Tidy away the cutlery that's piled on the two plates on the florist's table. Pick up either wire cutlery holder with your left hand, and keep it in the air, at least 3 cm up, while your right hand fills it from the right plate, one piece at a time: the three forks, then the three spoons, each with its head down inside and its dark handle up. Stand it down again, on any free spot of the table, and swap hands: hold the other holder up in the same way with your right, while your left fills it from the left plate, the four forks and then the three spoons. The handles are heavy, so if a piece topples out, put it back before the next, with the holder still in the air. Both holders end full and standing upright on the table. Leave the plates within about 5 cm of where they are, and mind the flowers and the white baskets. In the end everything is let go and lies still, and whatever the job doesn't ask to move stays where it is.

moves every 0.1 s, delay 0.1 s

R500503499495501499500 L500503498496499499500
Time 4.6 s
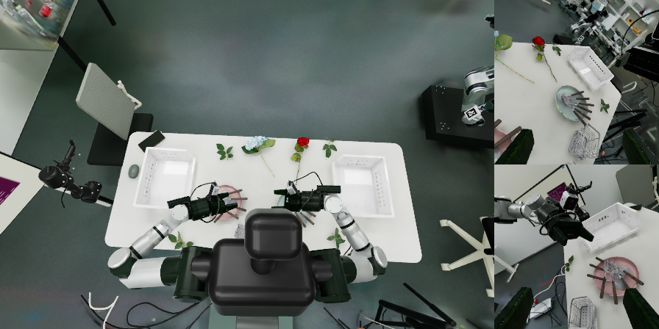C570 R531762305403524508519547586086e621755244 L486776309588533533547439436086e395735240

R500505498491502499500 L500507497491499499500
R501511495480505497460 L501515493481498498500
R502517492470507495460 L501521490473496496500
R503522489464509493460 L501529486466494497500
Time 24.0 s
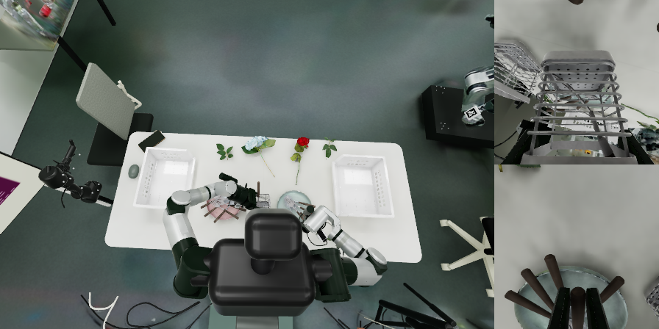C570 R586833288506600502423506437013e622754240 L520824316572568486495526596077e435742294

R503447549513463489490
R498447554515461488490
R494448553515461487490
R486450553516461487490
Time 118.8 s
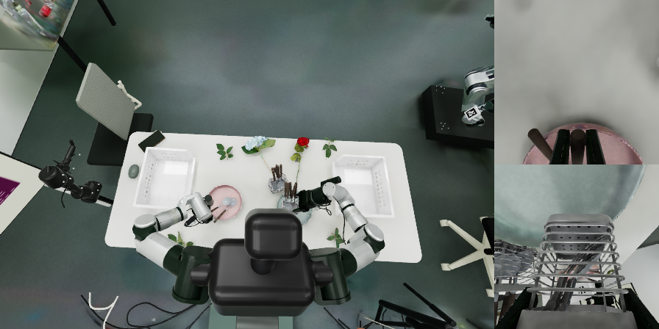C570 R566824313434574491485475405077e620750262 L446837301494600497444499583013e407741271

L545454514501537505490e519500528
L554455518502543507490
L560456520503544508490
L560457520504544508490
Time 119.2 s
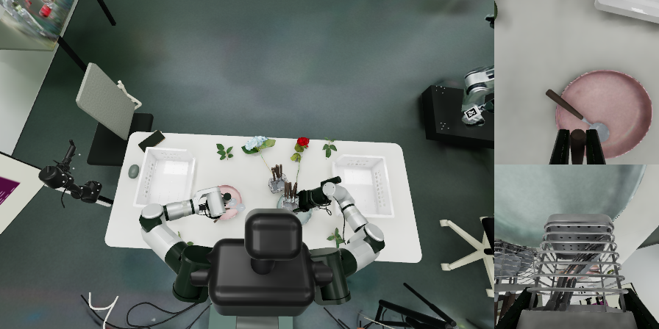C570 R566824313434574491485475405077e620750262 L463819306484599503495496600013e415739282

L561458520506544508490
L562460519507543509490
L564461520509542508490
L563463521511540507490e555467529
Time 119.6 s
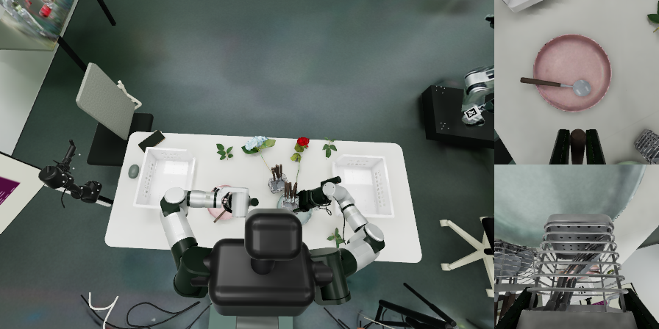C570 R566824313434574491485475405077e620750262 L484804313479596520550492586013e433737296

L563465521513539506490e552462524
L564466522515538505490
L565469521516536503490
L566471520516534502490
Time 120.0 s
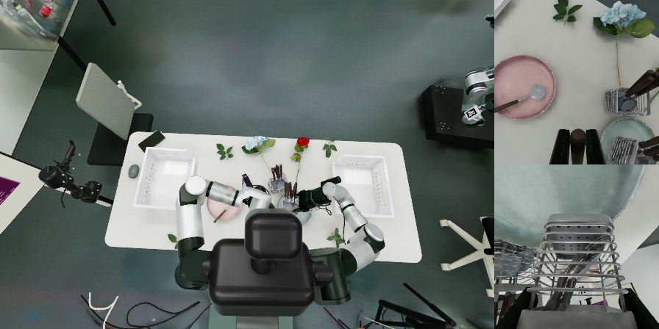C570 R566824313434574491485475405077e620750262 L514788323494587549592486537013e456723306

L566474520517532500490
L567476520518530498490
L565481519518527496490
L564485519517525494490
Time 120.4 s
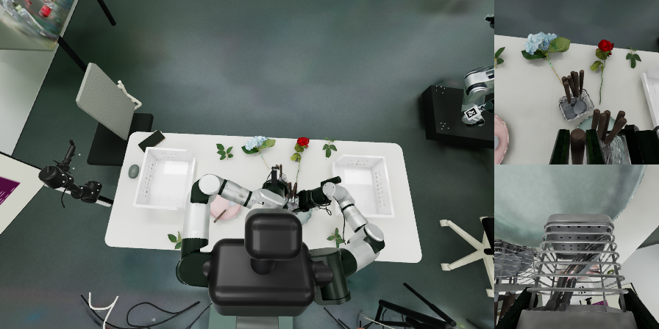C570 R566824313434574491485475405077e620750262 L542777331523571566597480487013e468718306

L551496515513519495490
L538504512510514496490
L521509506506508498490e506516497
L507512503502503500490e502515497
